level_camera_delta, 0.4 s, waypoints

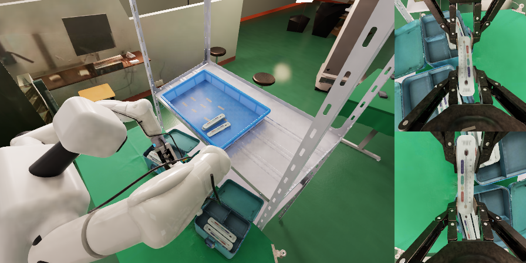R -3 849 350, -11 98 14, 78 0 62, 30. L -47 844 405, 44 71 -56, -79 0 -62, 30. Camera 1047, 0 72 69, 100 0 0

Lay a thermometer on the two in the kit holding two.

R500500500500500500489 L500500499500500500514
